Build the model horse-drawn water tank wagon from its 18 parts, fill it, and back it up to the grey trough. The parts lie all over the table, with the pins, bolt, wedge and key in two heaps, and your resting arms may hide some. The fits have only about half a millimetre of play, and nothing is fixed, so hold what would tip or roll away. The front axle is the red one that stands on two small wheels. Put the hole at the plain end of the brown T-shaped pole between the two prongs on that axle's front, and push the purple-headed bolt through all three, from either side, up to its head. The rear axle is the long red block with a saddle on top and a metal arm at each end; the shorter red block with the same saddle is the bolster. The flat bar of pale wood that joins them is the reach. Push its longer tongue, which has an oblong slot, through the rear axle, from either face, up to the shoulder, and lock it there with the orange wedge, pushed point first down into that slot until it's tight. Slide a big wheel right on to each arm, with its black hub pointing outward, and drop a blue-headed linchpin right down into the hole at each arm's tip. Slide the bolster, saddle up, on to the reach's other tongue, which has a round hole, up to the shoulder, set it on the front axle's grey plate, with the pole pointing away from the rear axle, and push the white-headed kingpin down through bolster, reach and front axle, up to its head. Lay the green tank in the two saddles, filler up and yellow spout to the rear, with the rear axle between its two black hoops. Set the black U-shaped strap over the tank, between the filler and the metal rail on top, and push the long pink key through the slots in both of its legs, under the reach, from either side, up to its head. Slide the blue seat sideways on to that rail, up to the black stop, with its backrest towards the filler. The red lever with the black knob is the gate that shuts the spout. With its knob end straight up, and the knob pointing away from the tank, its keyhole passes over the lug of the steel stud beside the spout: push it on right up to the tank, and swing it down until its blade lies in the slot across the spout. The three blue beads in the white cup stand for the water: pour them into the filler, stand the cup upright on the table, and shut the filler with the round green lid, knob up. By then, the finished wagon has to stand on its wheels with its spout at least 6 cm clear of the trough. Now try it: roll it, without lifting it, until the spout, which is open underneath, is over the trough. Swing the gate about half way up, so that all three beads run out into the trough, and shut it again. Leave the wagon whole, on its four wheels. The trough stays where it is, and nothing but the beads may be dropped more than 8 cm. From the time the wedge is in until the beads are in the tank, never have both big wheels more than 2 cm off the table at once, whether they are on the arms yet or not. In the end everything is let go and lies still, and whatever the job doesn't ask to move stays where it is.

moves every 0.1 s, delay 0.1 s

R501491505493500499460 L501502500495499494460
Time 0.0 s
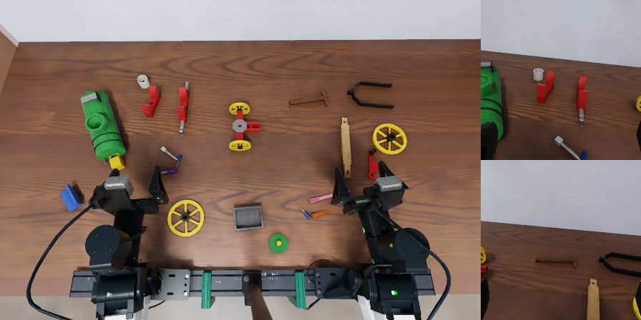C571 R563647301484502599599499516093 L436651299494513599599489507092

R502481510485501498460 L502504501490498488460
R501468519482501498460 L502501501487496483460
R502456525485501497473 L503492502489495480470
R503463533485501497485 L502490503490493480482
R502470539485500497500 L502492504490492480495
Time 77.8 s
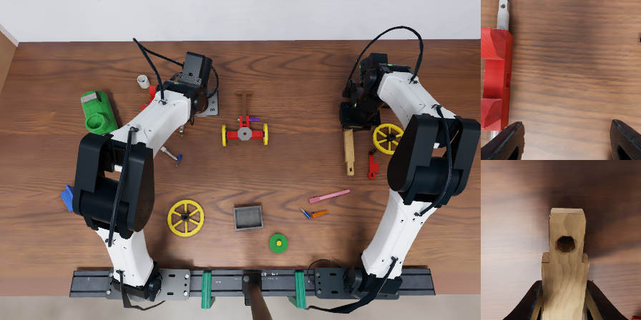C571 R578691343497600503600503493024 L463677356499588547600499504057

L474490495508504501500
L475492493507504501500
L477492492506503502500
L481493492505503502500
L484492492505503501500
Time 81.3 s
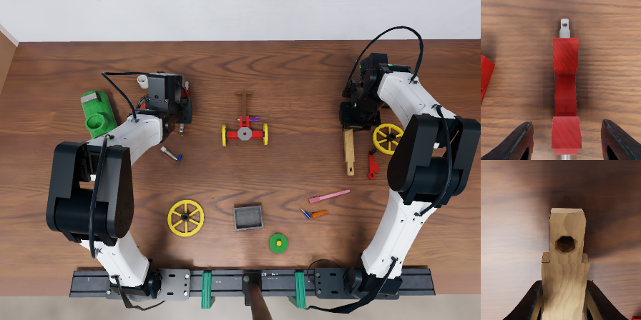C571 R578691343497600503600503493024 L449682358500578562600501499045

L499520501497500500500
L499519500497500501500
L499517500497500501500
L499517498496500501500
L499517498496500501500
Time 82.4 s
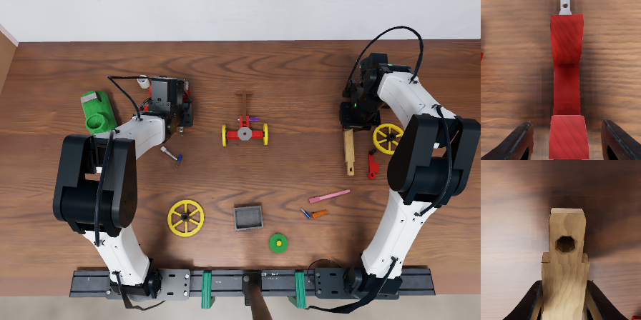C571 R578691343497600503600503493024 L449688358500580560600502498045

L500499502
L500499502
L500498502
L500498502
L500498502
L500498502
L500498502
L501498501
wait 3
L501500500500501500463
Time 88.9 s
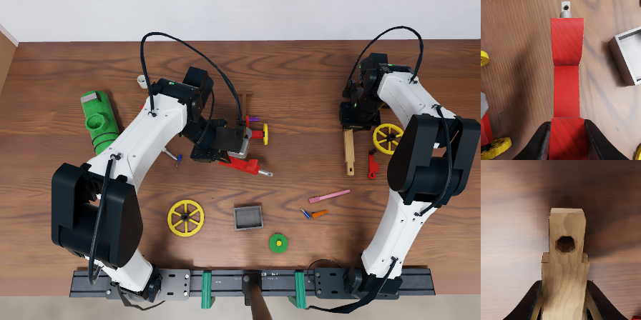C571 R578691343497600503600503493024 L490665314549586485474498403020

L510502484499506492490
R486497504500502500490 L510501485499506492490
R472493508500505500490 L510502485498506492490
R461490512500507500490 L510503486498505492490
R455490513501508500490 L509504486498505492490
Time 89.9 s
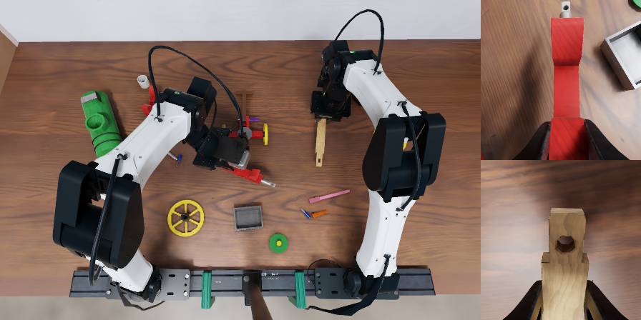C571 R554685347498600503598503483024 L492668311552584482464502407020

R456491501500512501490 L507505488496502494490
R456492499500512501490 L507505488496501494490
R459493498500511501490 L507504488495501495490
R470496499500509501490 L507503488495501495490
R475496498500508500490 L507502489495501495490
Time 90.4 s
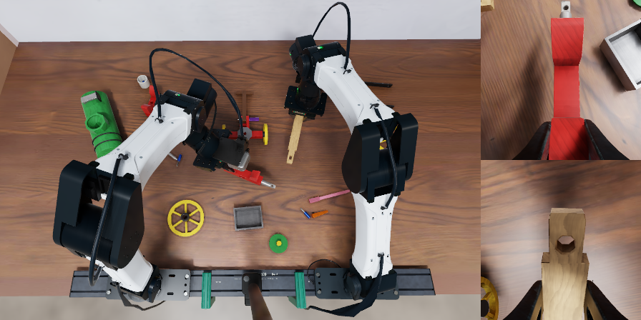C571 R537681347498600503596503473024 L493669311552583482463503407020

R479497497500508500490 L506502489495501495490
R480497497500507500490 L505502491496501496490
R482498497500506500490 L504501494497500497490
R485499497500505500490 L503500497
R487499498500504500490
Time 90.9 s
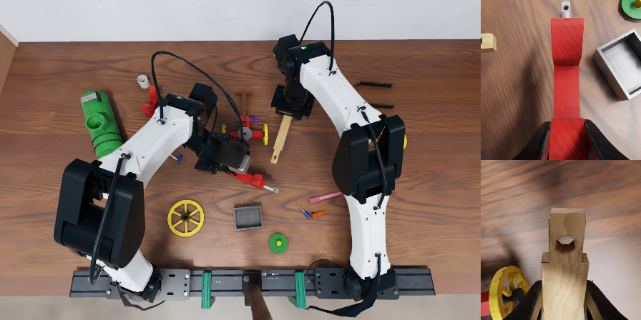C571 R530679346498600504594503467024 L494670308555580478463500407020

R488499498500503500490
R489499498
R489499498500503500490
R490499498499503500490
R492500499
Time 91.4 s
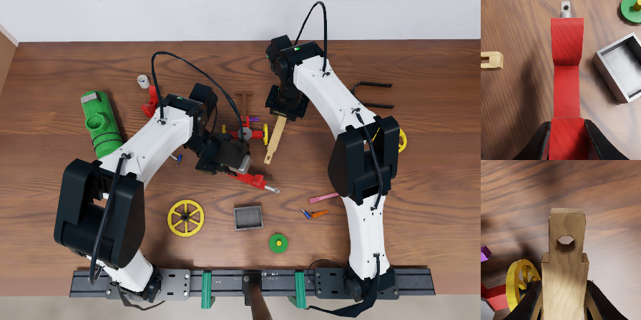C571 R527679345498600504594503465024 L495670308556580478463500407020

R494501499
R496501499
R496501499
R496501499
R496501499
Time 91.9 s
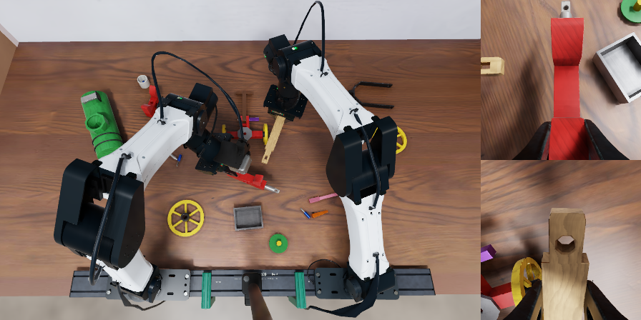C571 R526678345498600504593503464024 L495670308556580478463500407020

R497501499
hold
hold
hold
hold
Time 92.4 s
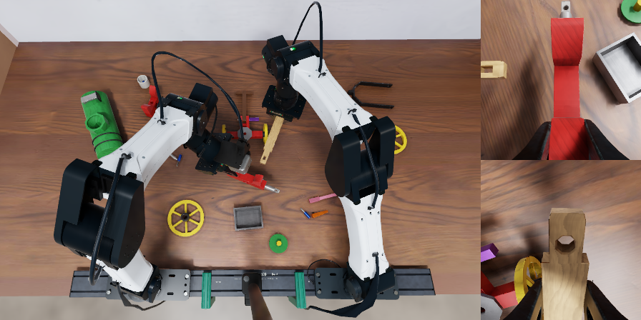C571 R525679345498600503593503463024 L495670308556580478463500407020

R493499496
R488498493500501500490
R485497492500502500490
R487497492
R491496494500503500490
R495496496
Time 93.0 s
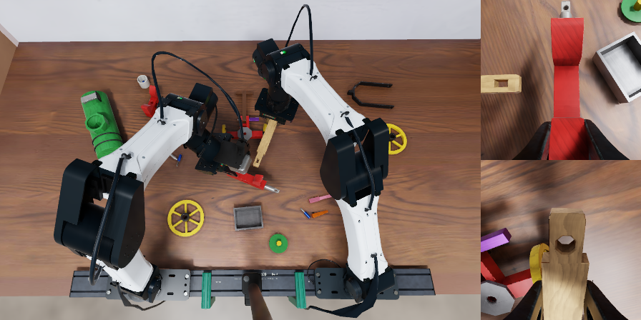C571 R520679342498600503593502462024 L494670308556580478463500407020

R497496496
R497496495
R496496492
R498496491
R499495492
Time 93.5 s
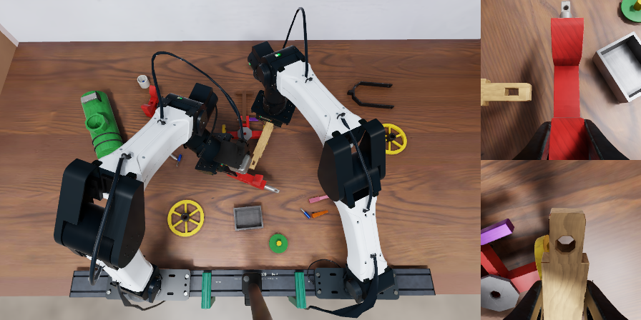C571 R518680339500600501592501461024 L494670308556580478463500407020

R500491495
R501489497503501501490
R501489498503501501490
R501489498503500501490
R501489499503500501490
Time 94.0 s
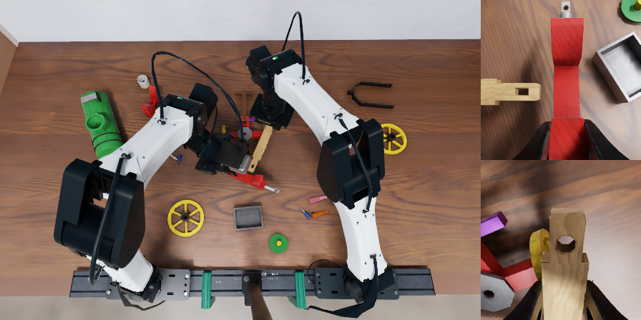C571 R518680339500600500592500460024 L494670308556580478463500407020

R501489499503500501490
R500490499503500501490
R500491500
R500494500
hold
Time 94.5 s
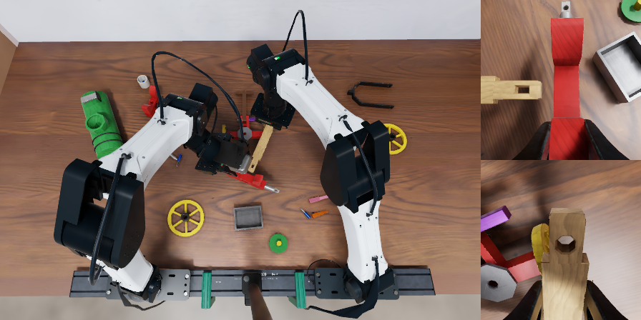C571 R518678338499600502592502460024 L494670308556580478463500407020

hold
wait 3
R498501497500500501490
R496501495499500503490
R496500494499500503490
R496498495500500503490
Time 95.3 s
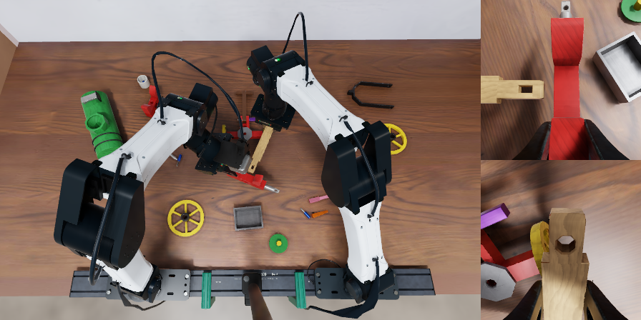C571 R518679337498600502592503460024 L494670308556580478463500407020

R496497496500500503490
R496497496
R497498498
R498498499
R498498500
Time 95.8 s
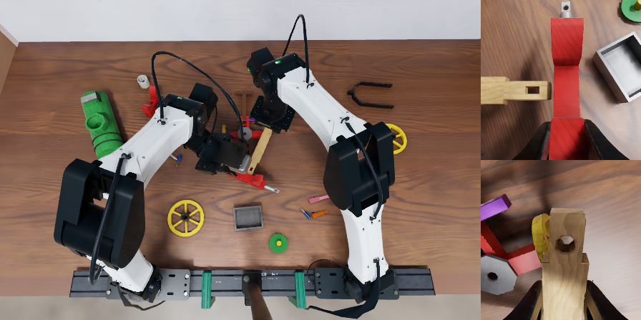C571 R517679336496600502592504460024 L494670308556580478463500407020

R498498500
R498498500
R499498500
R499498500
hold
hold
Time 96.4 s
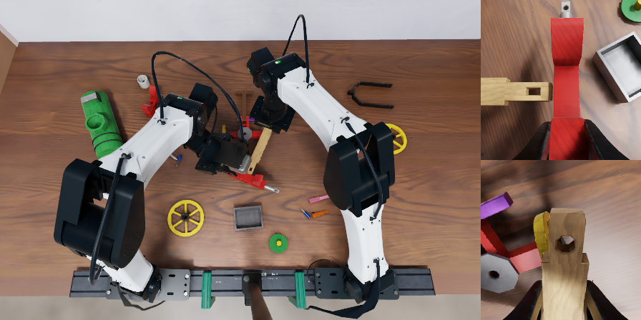C571 R517678336495600502592505460024 L494670308556580478463500407020

R499499499
R499499498
R499500497
R499501496
R499502496
R499503495
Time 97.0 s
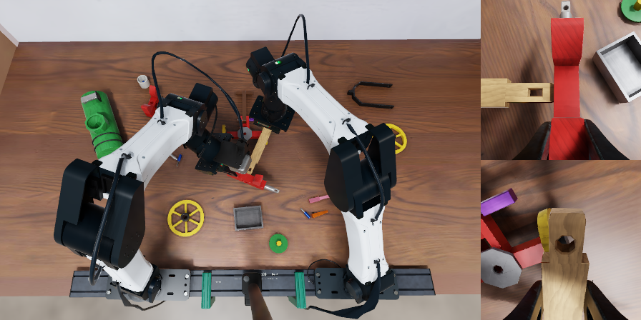C571 R516677336495600503592506460024 L494670308556580478463500407020

R499503495
R499503495
R499502496
R499503496
R499502496
R499503496
R499503496
R499502496
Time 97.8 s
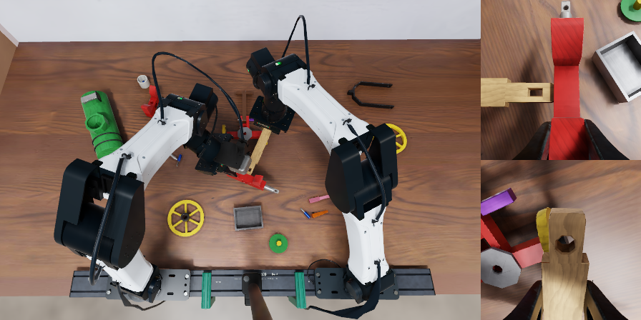C571 R516678335495600503591506460024 L494670308555580478463500407020

R499502497
R498502497
R499502498
R499502498
R499501498
R499501498
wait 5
R500501500
R500501500
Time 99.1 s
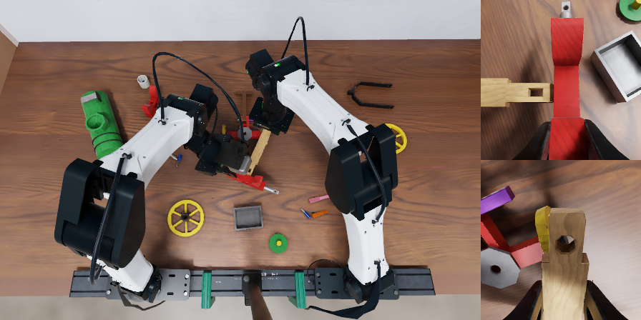C571 R516678335495600503592505460023 L494670307555580477463500407020

R500500502
R502500503
R502500502
R502501502
R503500503
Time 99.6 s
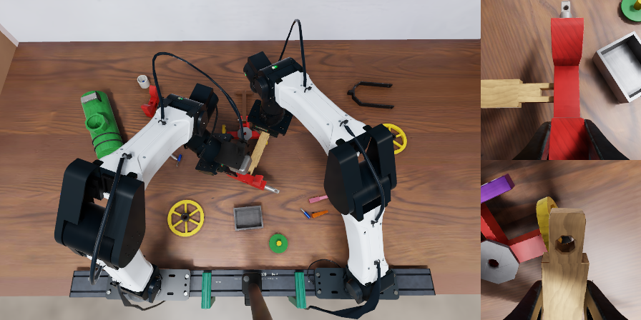C571 R515679333495600501592505462023 L495670308556580478463500407020

R504500503501502501490
R504500503
R504500504
R504500504
R505500504
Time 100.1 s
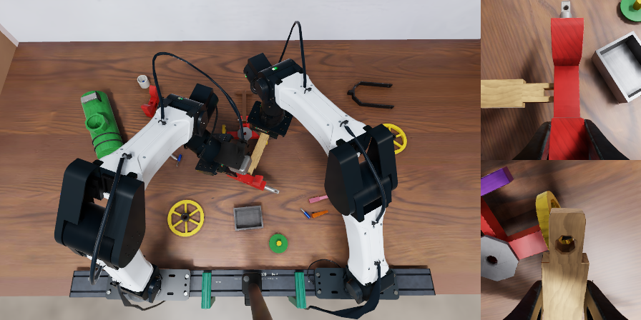C571 R514679332494600501592506461024 L494670307555580478463500407020

R506501504500502500490
R506500505
R505500505
R505499506
R505499506
R505498506
R504498506
R504497507
R504497507
R505497507
R504497507
R504498506
R502498505
R501499504
R501499504
R502499504
R502499505
R502499505
R501499504
R500499503
R500500503
R500500503
R500500502
R500501502
L499501498
L499501498
L499501498
L500501498
R500500499501500500509 L500501498
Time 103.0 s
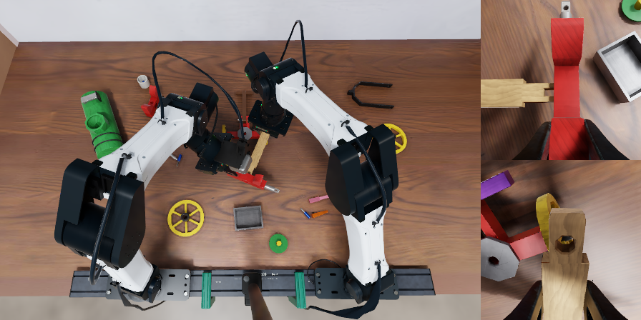C571 R515679333493600501592507461023 L495670308555580478463501407020

R500500497 L499501498
R499500494502501500500 L499501498
R499499492 L499501498
R499499490 L500501498
R499498488 L501500498
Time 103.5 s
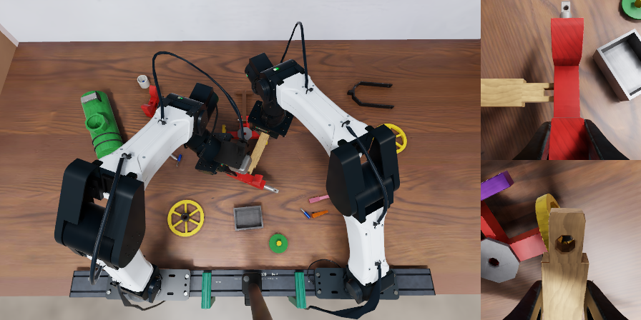C571 R515679333493600502591507459024 L494670308555581478463500407020

R498498486 L501500498
R496497485
R494497484
R493497483 L501498501
R492497482 L501498501
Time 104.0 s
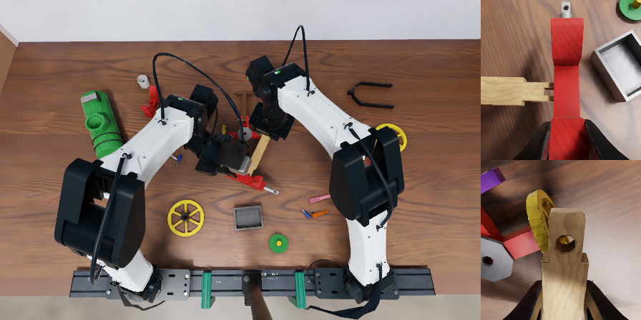C571 R515679331494600504590507458024 L494671307555580477463499407020

R491498480 L501498501
R490498481499497500500 L501498502
R490498481498497500500 L501498502
R490499481498496501500 L501498502
R489499481498496501500 L501499502
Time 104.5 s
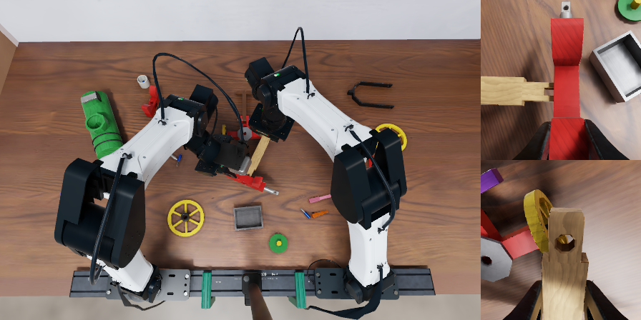C571 R516679331495600505590507457024 L494670307555580477462499407020

R490499481498496501500 L501499502
R490499481498496501500 L501499502
R490499483498496502500 L501499503
R489499486497496503500 L501499503
R489500487496496503500 L501499504
